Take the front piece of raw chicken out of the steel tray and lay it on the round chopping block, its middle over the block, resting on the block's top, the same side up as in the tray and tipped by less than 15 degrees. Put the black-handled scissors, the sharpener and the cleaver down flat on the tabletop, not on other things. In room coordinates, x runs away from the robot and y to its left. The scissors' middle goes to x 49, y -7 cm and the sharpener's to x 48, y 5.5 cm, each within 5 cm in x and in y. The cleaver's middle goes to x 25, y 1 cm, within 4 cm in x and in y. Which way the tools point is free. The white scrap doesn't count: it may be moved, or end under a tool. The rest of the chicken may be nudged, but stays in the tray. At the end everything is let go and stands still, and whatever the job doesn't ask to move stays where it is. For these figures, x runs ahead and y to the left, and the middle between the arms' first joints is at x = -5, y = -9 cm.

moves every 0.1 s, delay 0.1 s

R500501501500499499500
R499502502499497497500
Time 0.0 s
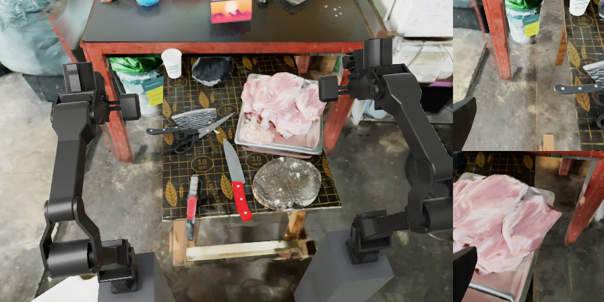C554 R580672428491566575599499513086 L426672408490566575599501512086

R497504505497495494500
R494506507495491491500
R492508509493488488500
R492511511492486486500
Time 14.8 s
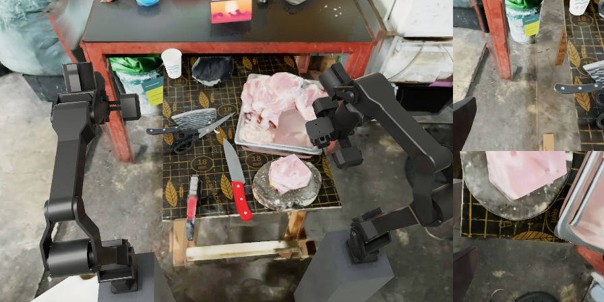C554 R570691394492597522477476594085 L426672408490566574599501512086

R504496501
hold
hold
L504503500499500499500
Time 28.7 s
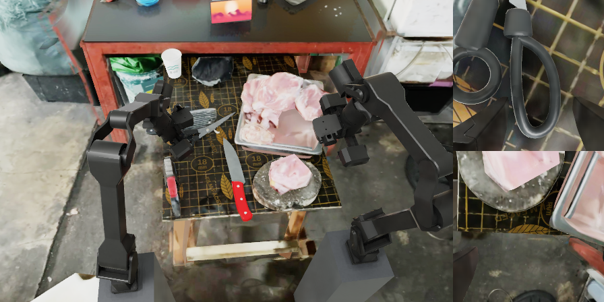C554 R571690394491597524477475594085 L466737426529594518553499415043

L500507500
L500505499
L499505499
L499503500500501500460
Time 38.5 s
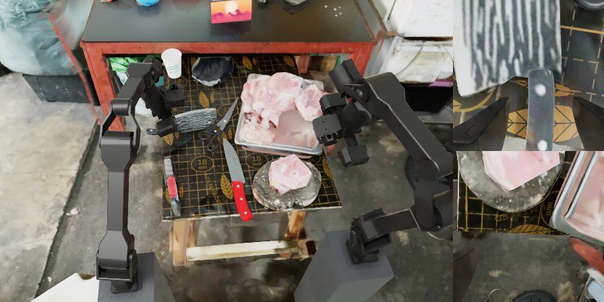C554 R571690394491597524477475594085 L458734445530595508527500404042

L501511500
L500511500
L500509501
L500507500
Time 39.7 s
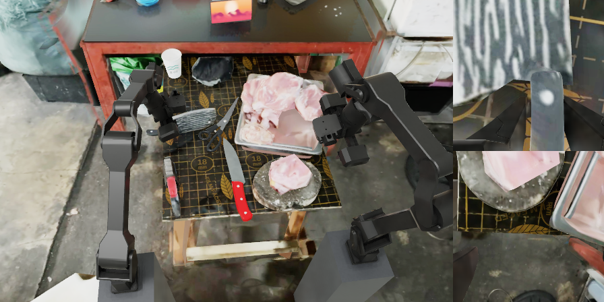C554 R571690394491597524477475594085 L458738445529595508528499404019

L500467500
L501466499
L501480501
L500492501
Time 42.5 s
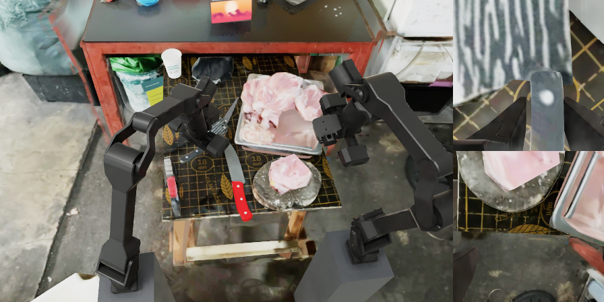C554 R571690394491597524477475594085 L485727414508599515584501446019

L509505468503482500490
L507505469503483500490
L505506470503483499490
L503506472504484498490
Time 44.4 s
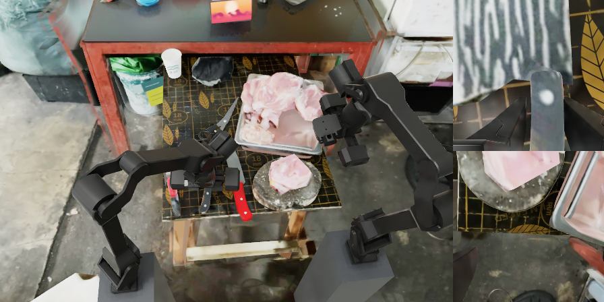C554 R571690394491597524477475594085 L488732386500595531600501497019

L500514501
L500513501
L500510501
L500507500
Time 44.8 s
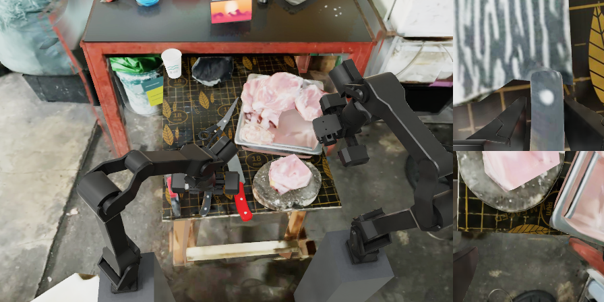C554 R571690394491597524477475594085 L488737386500595531600501497019

L500505500
L500504501
L500503500500499500517
L500502500500499500517
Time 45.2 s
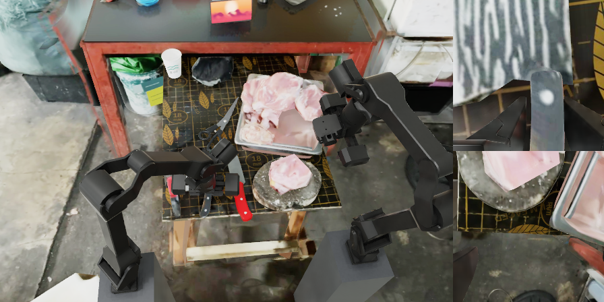C554 R571690394491597524477475594085 L488739386500595531600501497020

L500501500500500500516
hold
hold
hold
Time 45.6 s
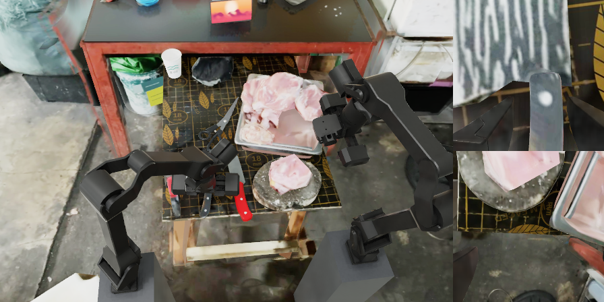C554 R571690394491597524477475594085 L488739386500595531600501498035

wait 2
L499488500
L499477498
L500462498500500500508
L499455497500500500508
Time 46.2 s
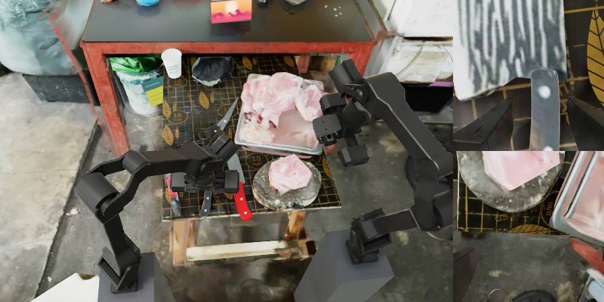C554 R571690394491597524477475594085 L488731385500595531600501497037

L500459498501500500510
L499469498
L500484499
L500494500
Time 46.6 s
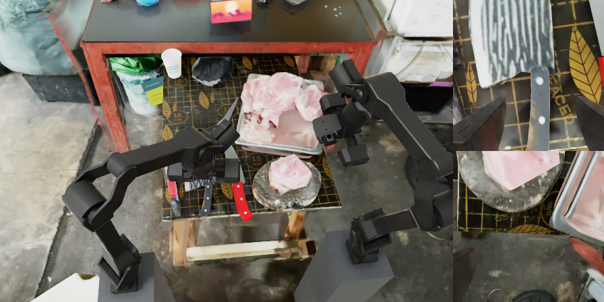C554 R571690394491597524477475594085 L488718385500595531600501497046

hold
hold
L484499503501495500500
L448499506504484500500
L420501504506476501500
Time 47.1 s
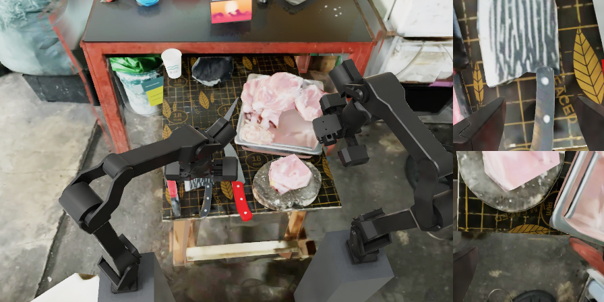C554 R571690394491597524477475594085 L480718386497594533600501506046

L431503499505479501500
L467502498503490500500
L495500499
L501499501
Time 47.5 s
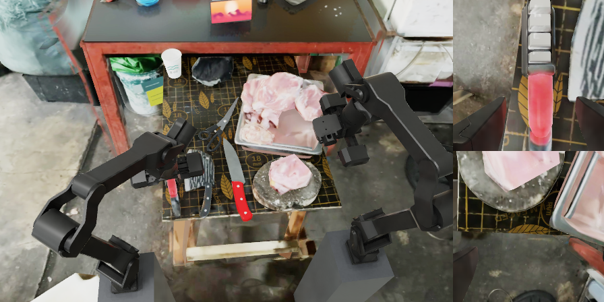C554 R571690394491597524477475594085 L462718385490592537597501524046

hold
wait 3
L500505502
L501512502
L500516503
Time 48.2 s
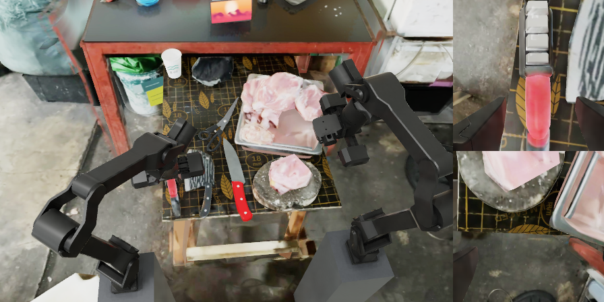C554 R571690394491597524477475594085 L462720386490592537597500524046

L500516503499499501500
L500509502
L500509501
L500512501
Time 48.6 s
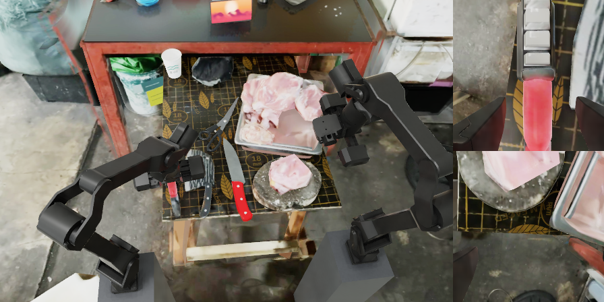C554 R571690394491597524477475594085 L463724387490593536597501525046

L499516502
L500510501
L499510500
L500511500
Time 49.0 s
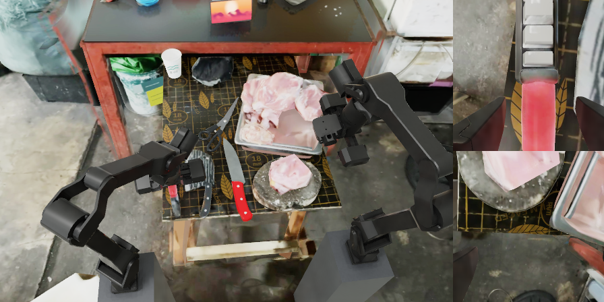C554 R571690394491597524477475594085 L462729387489593536597501525046

L499511500
L500507501
L500503500500500500492
L500502499500500500492
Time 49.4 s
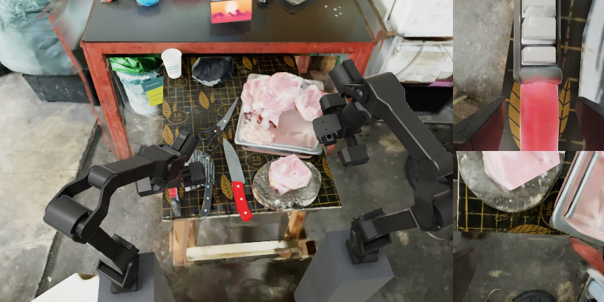C554 R571690394491597524477475594085 L463732387489593536597501525044

L500501499500500500485
L499500500500500500485
L499500499500500500485
L500500500500499500486
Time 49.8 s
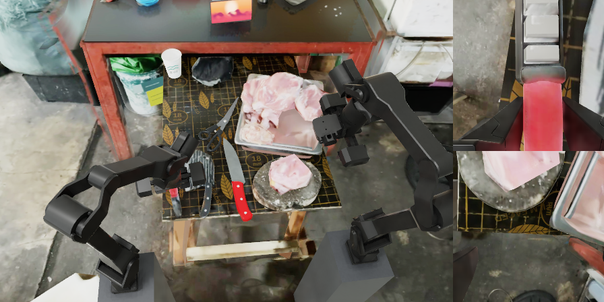C554 R571690394491597524477475594085 L462732387490593536597501525023

L500500500500500500492
L500500500500500500487
L499500500500500500487
L500500500500500500492
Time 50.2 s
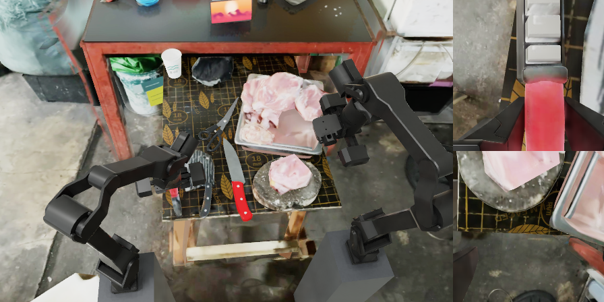C554 R571690394491597524477475594085 L462732387489593536597501525021

L500500500500500500492
L501492500500500500492
L500484500
L500475500
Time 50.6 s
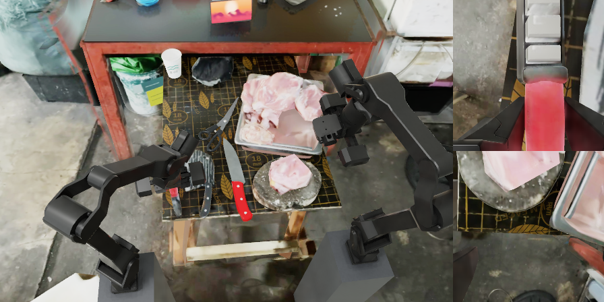C554 R571690394491597524477475594085 L462730387489593536597501525021

L500471500
L500474499
L500478500
L499489499
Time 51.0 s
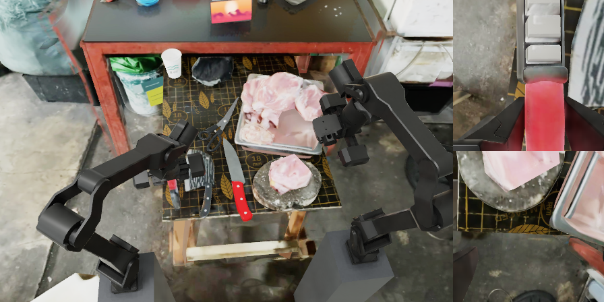C554 R571690394491597524477475594085 L463720387489593536597501525021

L500495500
hold
hold
L500499503
L502496509
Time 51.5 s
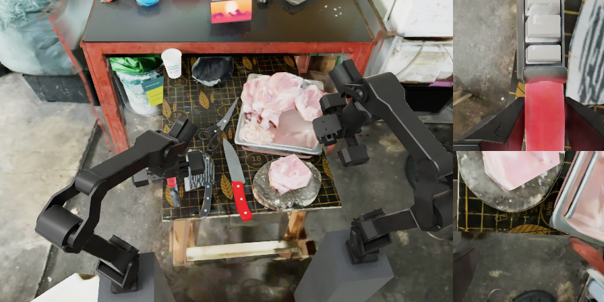C554 R571690394491597524477475594085 L463719387489593536597501525021

L505493518
L508491527
L509490535
L510491542
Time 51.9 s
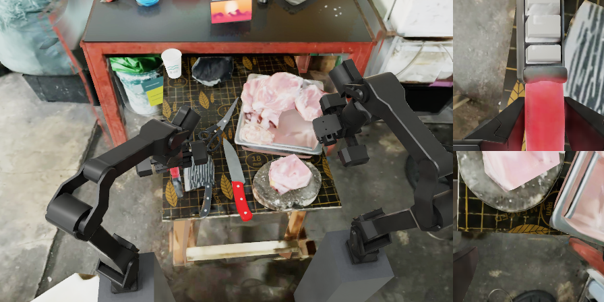C554 R571690394491597524477475594085 L465716397489593536597501525021

L509493548
L509495552
L506498555
L504503557500501500490
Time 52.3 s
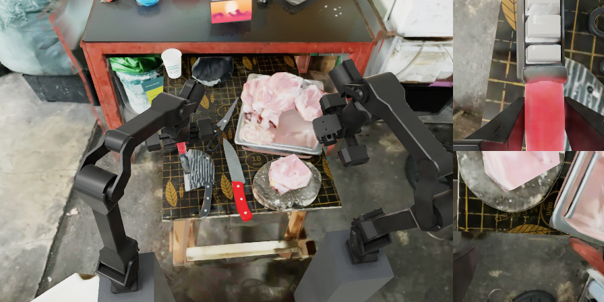C554 R571690394491597524477475594085 L469714417489593536597501526021

L501507557
L498511554
L496513551
L495516546
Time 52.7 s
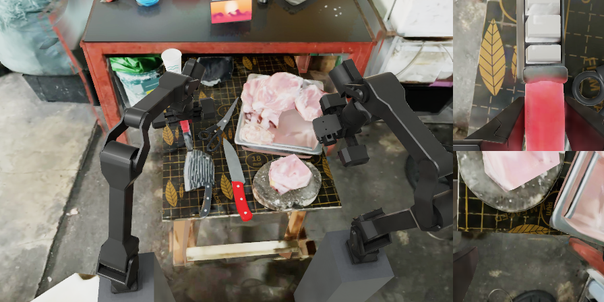C554 R571690394491597524477475594085 L468719439490593535597501525021

L493517540
L492516534500501500490
L492514527
L494511519
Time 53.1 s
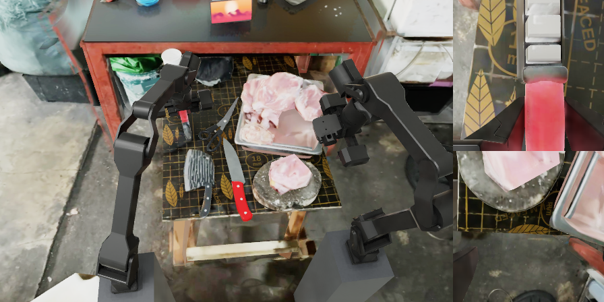C554 R571690394491597524477475594085 L465726453490593535597501524021

L496507511
L499502504
hold
hold
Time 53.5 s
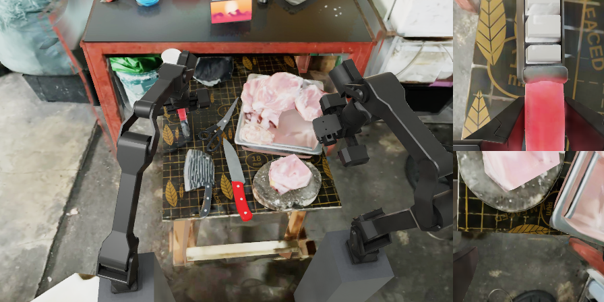C554 R571690394491597524477475594085 L464728456490593535597501524021

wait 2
L501505501
L500509501
L500510500
L500508499
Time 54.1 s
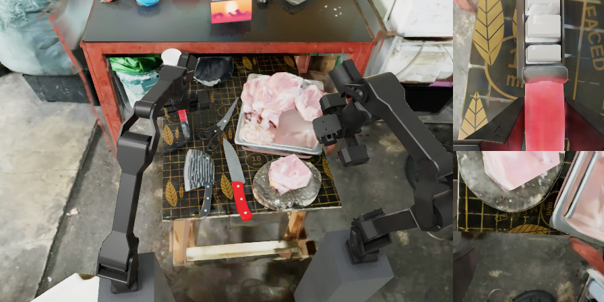C554 R571690394491597524477475594085 L464731456490593535597501524021

L500506499
L500505500
L499503501500500500522
L500503499500500500522
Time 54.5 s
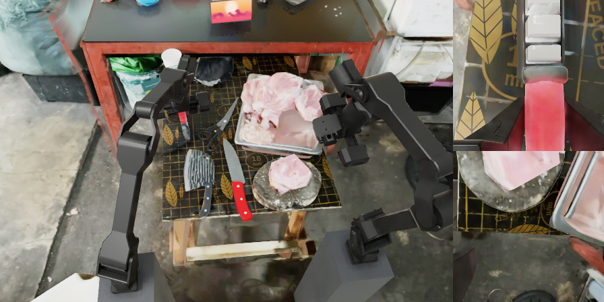C554 R571690394491597524477475594085 L464732456490593535597501524025

L500501499500500500517
hold
hold
hold
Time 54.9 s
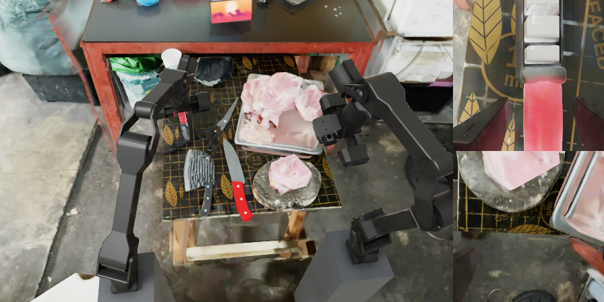C554 R571690394491597524477475594085 L464732456490593536597501524043

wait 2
L500489498
L500476498
L499463495
L496457492
